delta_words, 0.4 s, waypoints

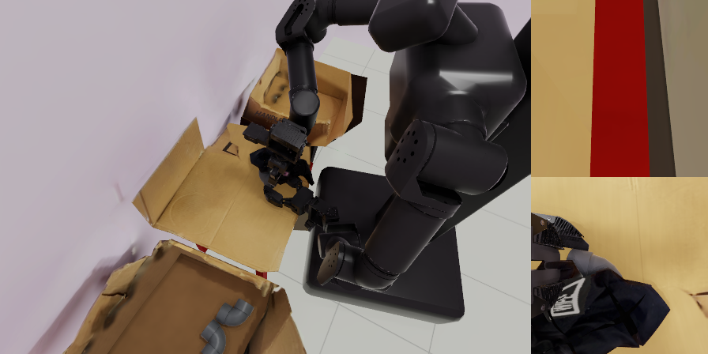R 37 866 518, -10 99 9, 51 -2 86, 9. L 22 917 538, -75 11 65, -65 -1 -76, 58. Camera 1031, 0 86 52, 100 0 0

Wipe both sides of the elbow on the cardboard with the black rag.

R left 30 down 3 away 31 tipright 1 close 9 L left 2 tipaway 0 close 41
